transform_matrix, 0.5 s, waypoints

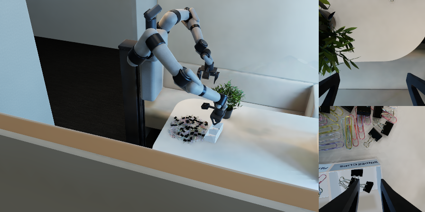R 450 -9 60, -15 17 -97, 21 97 13, 28. L 341 192 224, -2 2 -100, -100 -3 2, 89. Base. Camera 643 -1595 1248, -27 78 -56, 94 33 0
right matrix: -0.965 0.212 -0.153 0.450 0.186 0.968 0.167 -0.009 0.184 0.133 -0.974 0.060; gripper: 0.028
left matrix: 0.026 -0.999 -0.021 0.341 -0.999 -0.026 0.024 0.192 -0.024 0.021 -0.999 0.224; gripper: 0.089
base: 0.000 0.000 0.000

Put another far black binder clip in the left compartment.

right matrix: -0.870 0.491 -0.049 0.425 0.483 0.868 0.113 0.014 0.098 0.074 -0.992 0.075; gripper: 0.027
left matrix: 0.026 -0.999 -0.022 0.341 -0.999 -0.026 0.024 0.192 -0.024 0.021 -0.999 0.224
